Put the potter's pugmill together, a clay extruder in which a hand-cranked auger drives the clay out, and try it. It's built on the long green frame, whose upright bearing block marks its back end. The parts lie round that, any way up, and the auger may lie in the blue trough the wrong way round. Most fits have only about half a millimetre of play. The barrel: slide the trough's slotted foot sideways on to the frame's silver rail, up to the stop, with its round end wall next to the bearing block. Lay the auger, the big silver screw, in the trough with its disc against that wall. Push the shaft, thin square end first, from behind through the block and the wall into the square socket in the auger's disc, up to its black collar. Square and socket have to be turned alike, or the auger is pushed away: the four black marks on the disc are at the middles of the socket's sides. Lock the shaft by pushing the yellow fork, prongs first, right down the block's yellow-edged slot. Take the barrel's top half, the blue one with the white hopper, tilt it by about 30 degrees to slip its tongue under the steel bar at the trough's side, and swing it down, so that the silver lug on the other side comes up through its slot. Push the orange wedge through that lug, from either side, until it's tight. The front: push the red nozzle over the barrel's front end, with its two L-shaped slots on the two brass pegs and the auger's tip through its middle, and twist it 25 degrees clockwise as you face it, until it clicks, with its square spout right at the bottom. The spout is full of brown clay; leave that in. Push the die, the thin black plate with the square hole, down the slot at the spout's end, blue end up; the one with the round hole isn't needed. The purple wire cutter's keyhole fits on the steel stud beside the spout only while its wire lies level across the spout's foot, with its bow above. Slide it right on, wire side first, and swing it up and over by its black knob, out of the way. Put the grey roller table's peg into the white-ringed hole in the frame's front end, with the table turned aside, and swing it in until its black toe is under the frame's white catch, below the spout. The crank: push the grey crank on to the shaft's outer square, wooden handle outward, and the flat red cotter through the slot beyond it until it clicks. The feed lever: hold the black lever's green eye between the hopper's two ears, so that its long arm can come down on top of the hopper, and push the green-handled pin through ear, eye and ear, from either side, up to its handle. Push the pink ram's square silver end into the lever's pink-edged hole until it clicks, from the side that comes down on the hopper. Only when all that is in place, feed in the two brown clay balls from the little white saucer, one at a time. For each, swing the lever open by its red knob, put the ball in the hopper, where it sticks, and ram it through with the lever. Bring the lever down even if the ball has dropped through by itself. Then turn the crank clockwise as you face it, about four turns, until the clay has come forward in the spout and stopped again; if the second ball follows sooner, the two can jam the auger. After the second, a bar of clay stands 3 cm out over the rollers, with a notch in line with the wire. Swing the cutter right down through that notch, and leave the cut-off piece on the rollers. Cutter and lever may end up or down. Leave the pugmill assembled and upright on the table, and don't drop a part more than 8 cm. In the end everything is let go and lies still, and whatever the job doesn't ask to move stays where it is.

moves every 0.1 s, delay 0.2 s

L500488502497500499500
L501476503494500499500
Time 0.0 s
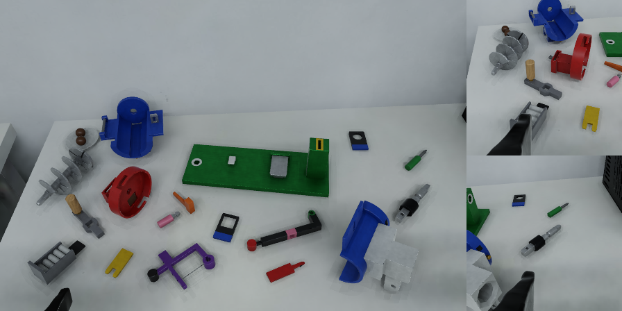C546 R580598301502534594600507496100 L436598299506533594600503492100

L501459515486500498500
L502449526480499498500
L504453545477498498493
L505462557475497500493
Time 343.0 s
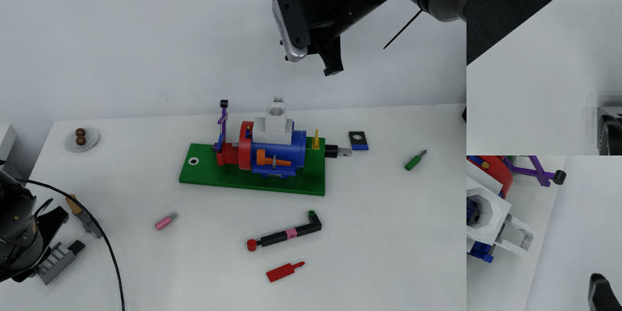C546 R516583390455576548474438574019 L418628321469594517557504582004

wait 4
R492500493500500496500
R484499486500500491500
R470501473502500481500
R458501462505499474500
R456508455508500469500
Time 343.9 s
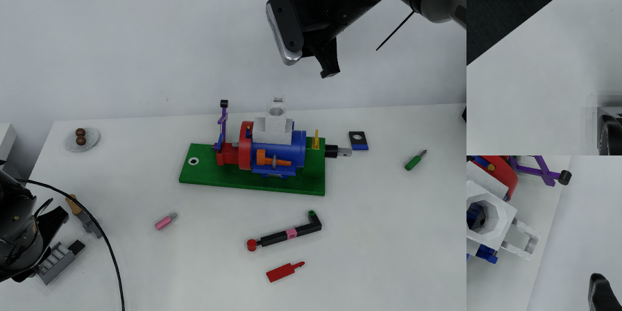C546 R513584388460578548470440574019 L418628321469594517557504582004

R459513453511500467500
R466521454515501466500 L500495501
R471529456518500465500 L500491500
R471535461522497467500 L500484500
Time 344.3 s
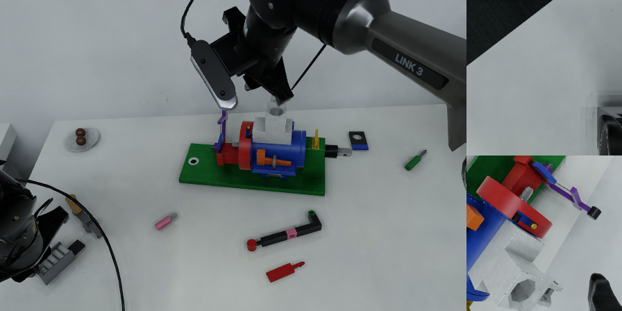C546 R497587373486583554449447567019 L418628321469594517558504582004

R468539465526493470500 L499477500
R463542470528488476500 L501460508503503501496
R457541474529483482500 L504447516505506501496
R454534478525480492500 L510434523507513501496
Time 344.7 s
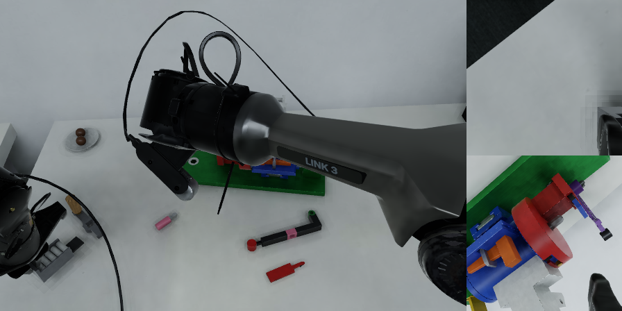C546 R486598359509568573427454551019 L419624321469594517558504581004

R455527480520478498500 L515429525507518500496
R466518485513482502500 L521427525507524499496
R476512489508487502500 L526428524506528499496
R487507494504492501500 L533431525506535499496
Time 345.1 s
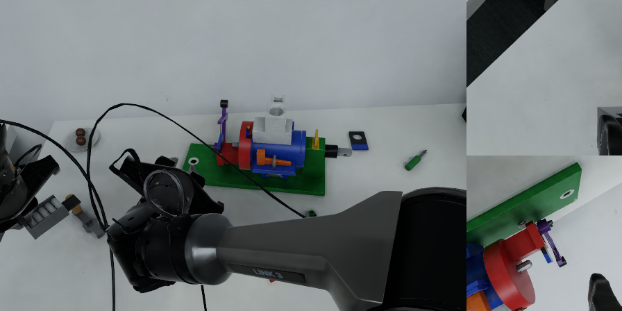C546 R472609350497546589415452522019 L421605329472592528569499572004

R494506496502496500500 L538435525506541500496
R498506498 L541448527506545501496
R500505499 L544460529505547501496
R500506499 L545481534504547502496
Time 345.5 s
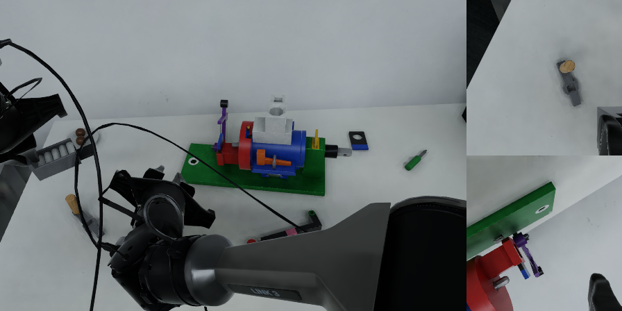C546 R468610349489541590415449513019 L431584338487590541591494541004

R500506498 L546496538504548503496
R500505498 L545516543505546503496
R500503499 L544527549507544502496
L540539550508537501496
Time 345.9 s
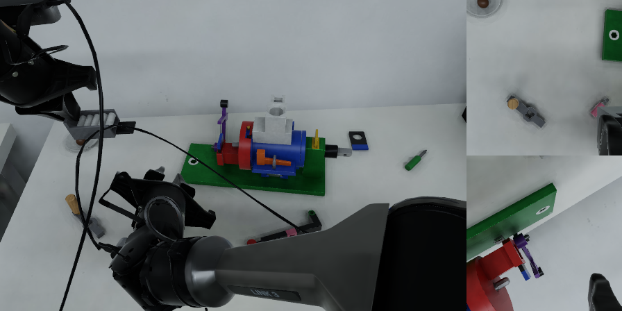C546 R468611349489541591415449512019 L445579350510589544599495489004

L537545549509531500496
L532551544508524500496
L529553541508519501496
L526553535507514501496
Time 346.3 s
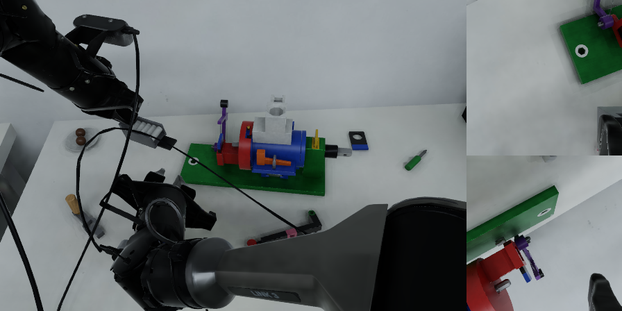C546 R468611349488541590414450512019 L457595364527588540586497449004

L524552531506510501496
L519538523505506501496
L514526517504503500496
L512512515504501500496
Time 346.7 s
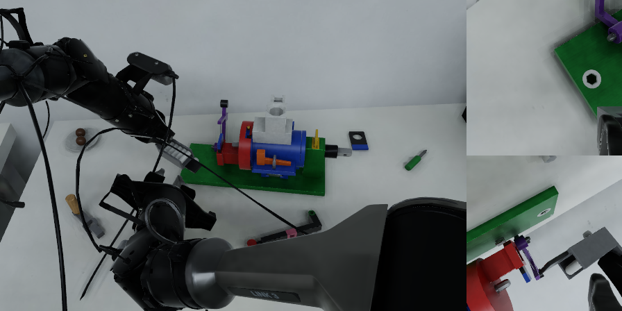C546 R468611349488541590414450512019 L465616374533587537576500435004

L512504516504500499496
L512501514503500499496
L511500512
L507497509
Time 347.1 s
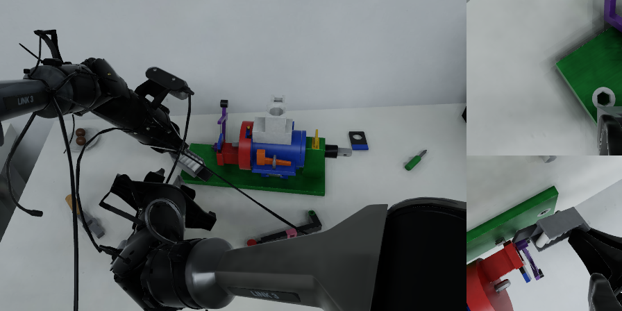C546 R468611349488541590414450512019 L469623377533587538574501433004

L504495506
L502494505
L502493504
L502493504
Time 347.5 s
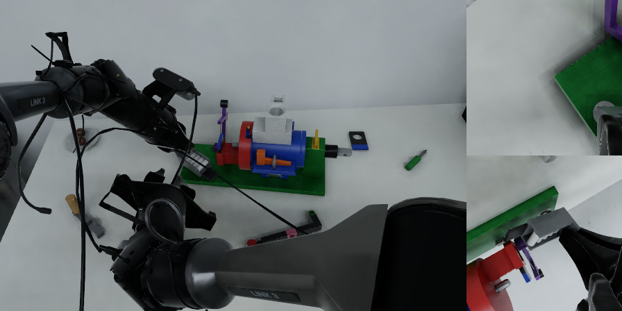C546 R468611349488541590414450512019 L471625379533586538574501432004

L502493504
L501494504
L500495503
L500496502
L500497501
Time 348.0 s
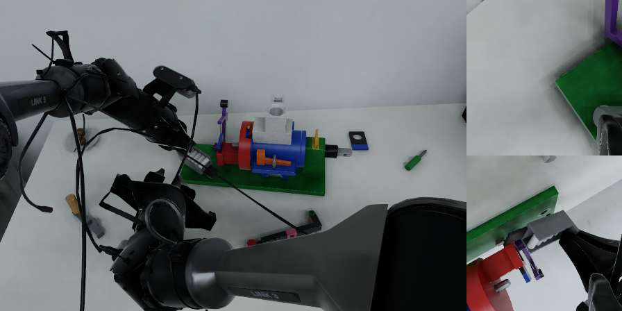C546 R468611349488541590414450512019 L471624380534586539574501433004

L500498501
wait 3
L502499501497500503496
L504500502494500506496
L505503501490500508496
L504510499487500509496
